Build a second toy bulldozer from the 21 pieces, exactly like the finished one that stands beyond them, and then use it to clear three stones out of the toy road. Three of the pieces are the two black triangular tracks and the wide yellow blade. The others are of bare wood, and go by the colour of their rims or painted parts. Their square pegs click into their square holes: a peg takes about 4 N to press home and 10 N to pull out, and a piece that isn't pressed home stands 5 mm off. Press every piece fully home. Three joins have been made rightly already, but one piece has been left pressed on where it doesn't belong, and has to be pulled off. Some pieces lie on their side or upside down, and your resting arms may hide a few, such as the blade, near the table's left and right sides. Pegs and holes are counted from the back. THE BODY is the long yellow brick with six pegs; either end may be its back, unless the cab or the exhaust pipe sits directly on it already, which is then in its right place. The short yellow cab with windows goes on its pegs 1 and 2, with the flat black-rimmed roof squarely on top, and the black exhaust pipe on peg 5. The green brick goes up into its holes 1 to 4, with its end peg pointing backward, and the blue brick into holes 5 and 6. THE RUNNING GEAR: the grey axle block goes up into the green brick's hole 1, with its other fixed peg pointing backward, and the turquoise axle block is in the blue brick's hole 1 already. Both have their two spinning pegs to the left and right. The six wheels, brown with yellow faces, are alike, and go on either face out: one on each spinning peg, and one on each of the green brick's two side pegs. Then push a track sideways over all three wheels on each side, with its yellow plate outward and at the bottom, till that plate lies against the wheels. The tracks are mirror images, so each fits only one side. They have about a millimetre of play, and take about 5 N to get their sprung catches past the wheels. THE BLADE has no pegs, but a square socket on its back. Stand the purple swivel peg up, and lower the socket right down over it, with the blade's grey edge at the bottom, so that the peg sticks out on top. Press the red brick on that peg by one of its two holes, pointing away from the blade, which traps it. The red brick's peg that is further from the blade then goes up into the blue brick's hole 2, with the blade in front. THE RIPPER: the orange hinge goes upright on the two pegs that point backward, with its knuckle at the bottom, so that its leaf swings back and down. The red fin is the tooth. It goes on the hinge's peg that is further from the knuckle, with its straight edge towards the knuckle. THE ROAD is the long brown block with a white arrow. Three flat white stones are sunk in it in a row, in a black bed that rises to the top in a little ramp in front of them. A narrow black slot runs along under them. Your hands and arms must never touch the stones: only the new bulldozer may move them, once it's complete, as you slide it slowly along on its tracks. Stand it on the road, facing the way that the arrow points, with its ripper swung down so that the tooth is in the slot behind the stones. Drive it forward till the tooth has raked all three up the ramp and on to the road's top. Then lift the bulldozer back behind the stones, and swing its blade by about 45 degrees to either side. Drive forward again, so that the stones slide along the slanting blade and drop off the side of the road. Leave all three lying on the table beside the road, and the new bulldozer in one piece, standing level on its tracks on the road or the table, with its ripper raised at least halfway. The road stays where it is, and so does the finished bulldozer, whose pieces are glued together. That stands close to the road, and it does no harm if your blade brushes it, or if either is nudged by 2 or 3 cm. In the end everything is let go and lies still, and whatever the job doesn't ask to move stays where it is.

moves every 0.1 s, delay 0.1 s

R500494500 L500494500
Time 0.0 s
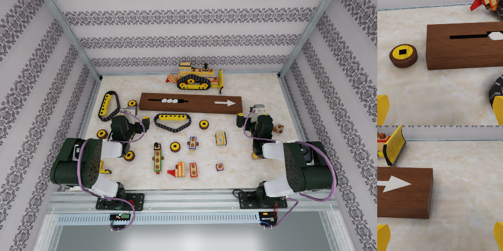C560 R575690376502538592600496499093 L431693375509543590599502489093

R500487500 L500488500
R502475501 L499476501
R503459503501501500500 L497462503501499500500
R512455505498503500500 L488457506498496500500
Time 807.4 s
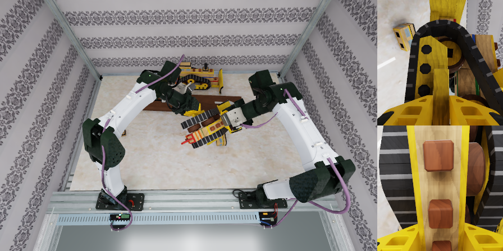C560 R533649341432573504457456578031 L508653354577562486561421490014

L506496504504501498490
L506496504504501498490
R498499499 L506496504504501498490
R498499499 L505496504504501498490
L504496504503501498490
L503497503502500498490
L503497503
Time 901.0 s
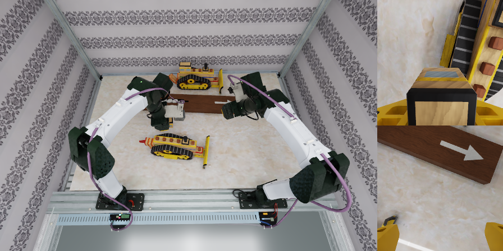C560 R548661364482586547593500536077 L472668347516599502505501400031

L486494467498516495490
L486500467498514495490
L490497474499512494490
L496495484501508493490
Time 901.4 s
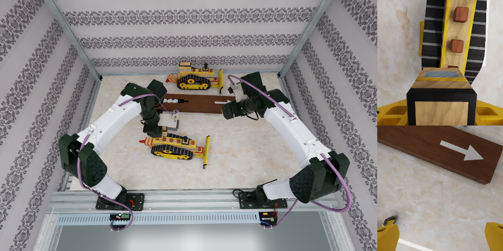C560 R548661364482587547593500536077 L468671339516599496493497400031

L500495491502505493490
L502497494502504493490
L502498494502503493490
L502497495502502493490
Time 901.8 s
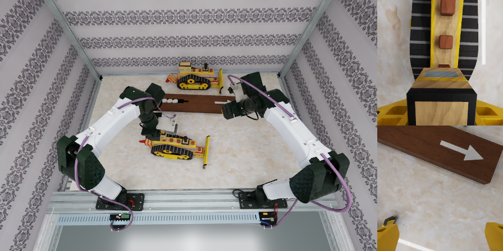C560 R548661364482587547593500536077 L467674339517598496490497401031

L502497495502502493490
L502495495502502493490
L502492495502502494490
L501489494502502494490
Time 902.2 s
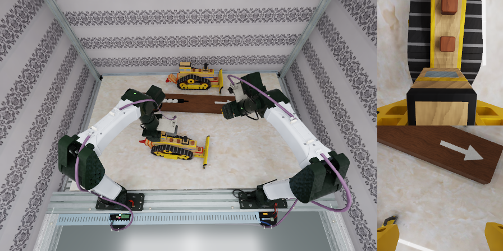C560 R548661364482587547593500536077 L468676339517598495490497401031

L501488494502502494490
L501488493502502494490
L501488493502502494490
L501488493502501494490
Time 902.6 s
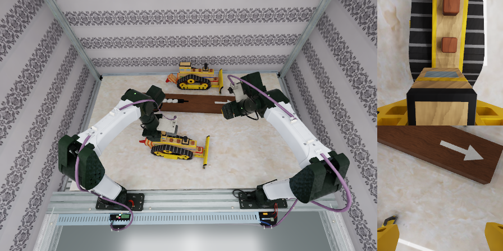C560 R548661364482587547593500536077 L468676339518598496489498401031

L500488492501501494490
L500488492501501494490
L500488492501501495490
L500488492501502495490
L500488492501502495490
L500488492501502495490
L500488492501501495490
L500488492501501495490
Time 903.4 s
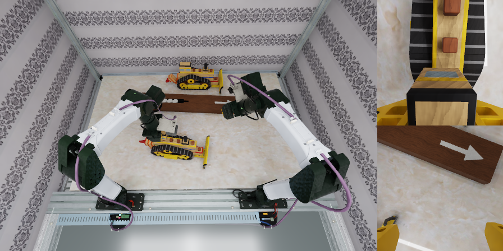C560 R548661364482587547593500536077 L468676339519598496489498401031

L500490493501501495490
L500492493500501496490
L499493493500501497490
L500493494500501497490
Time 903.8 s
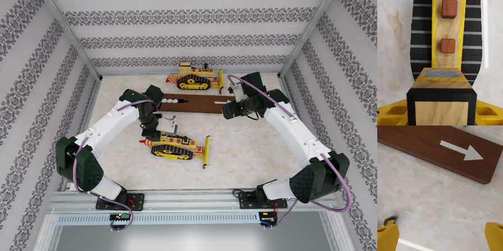C560 R548661364482587547593500536077 L468675339520598497489499401031

L500493494500501497490
L500493494500501497490
L500493494500501497490
L500493494500501497490
L499494494
L499496495
L498499496
L498501496
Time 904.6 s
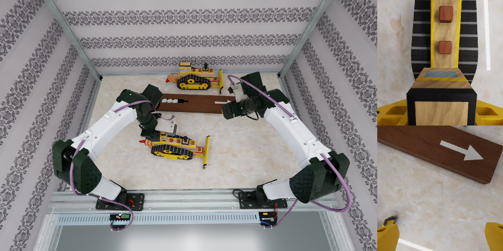C560 R548661364482587547593500536077 L468673338523597499488501401031

L498501496
L498501496
L498501497
L498501497
L498501497
L499501497
L499501497
L498501497
L498501497
L499501497
L499501497
L499501497
L499501497
L499501497
L499501497
L499501497
L499500497
L499500498
L499500498
hold
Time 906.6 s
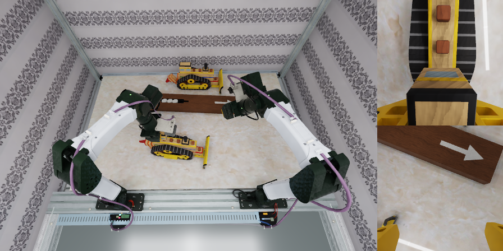C560 R548661364482587547593500536077 L468673338523597498488500401031

hold
L499503498
L500505498499501500490
L500507499
L501506500500501498490
L502504502
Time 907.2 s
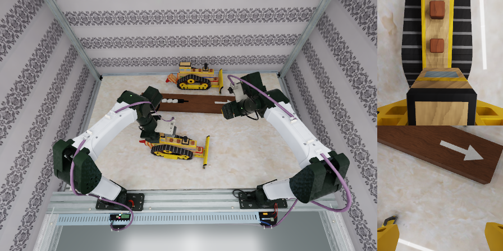C560 R548661364482587547593500536077 L467675336522597494488497401031

L503501504502501498490
L504498507503501498490
L503498507504501498490
L503498507504500498490
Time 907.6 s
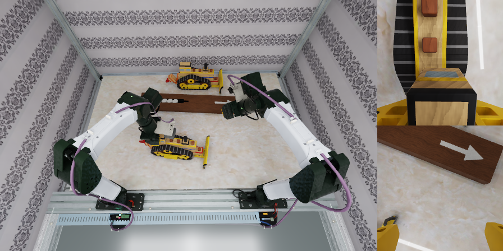C560 R548661364482587547593500536077 L467676335522597493487496401031

L503498507504500498490
L503498507503500498490
L504499508503500498490
L503499508503500498490
L503499508504500498490
L503499508504500498490
L503499508504500498490
L504498508504500498490
L504498508504500498490
L503498507503500499490
L503498506503500499490
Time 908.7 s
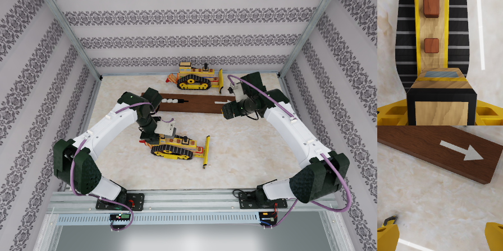C560 R548661364482587547593500536077 L467676336523597494487497401031

L503498506
L503498506
L503498506
L503498506
L502498505
L502498504
L501499503
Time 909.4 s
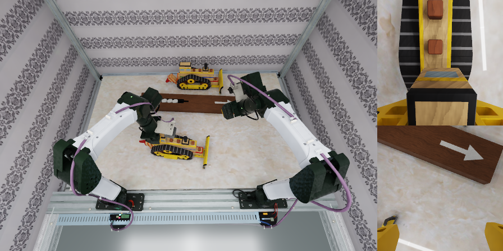C560 R548661364482587547593500536077 L468676337523597495487498401031

L501499502
L501499502
L500499502
hold
L501499503
L502499504502501499490
L502499504
L501499504
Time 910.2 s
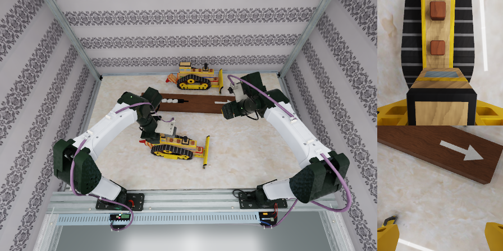C560 R548661364482587547593500536077 L468676337524597496487499401031

L501499502
L501499502
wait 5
L500501501
L500502501
L500503501
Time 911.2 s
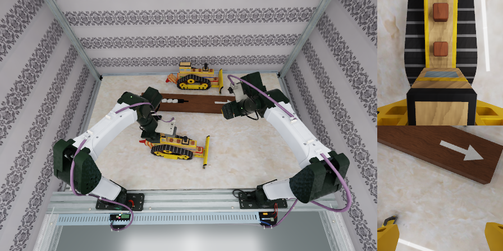C560 R548661364482587547593500536077 L469676338524597497486500401031

L500504500
L499505500
L499507499
L498507498
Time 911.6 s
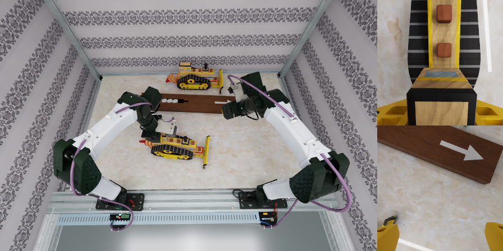C560 R548661364482587547593500536077 L469676338525597498486501401031

L498506498
L498505498
L498504498
L498504498
L498504497
L498504497
L498504498
L498504498
L498504497
L498504498
L498504498
L498504498
L498504498
L498504498
L498504498
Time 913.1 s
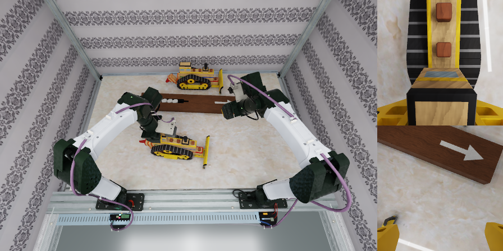C560 R548661364482587547593500536077 L469677338525597498486501401031

L499503498
L500502499
L500502499
L500502499
L500502499
L500502499
L500502499
L500502499
L500502499
L500502499
L500502499
L499502498
L499502497498499501490
L499502497
L499502496
L499502497
L499502497
L499502497
L499502497
L499502496
L499502496
L499502497
L499502497
L499502497
L499502497
L499501495
L499501494497499501490
L498500493497498501490
L498500492497498501490
